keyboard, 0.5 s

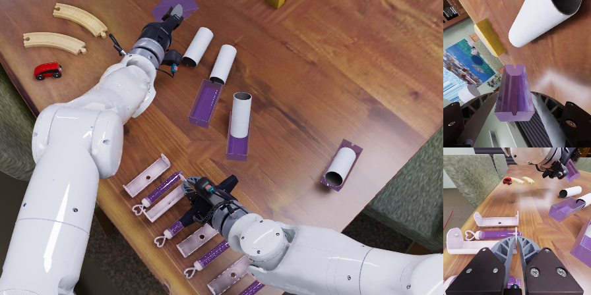R -75 998 346, -56 53 64, 74 -1 67, 1. L -127 949 769, 25 30 92, -66 75 -7, 52. Camera 1055, 0 92 40, 100 0 0

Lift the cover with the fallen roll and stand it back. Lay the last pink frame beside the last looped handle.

R> d1 f14 z20 L> a9 r2 s49 k13 q14 l33 x7
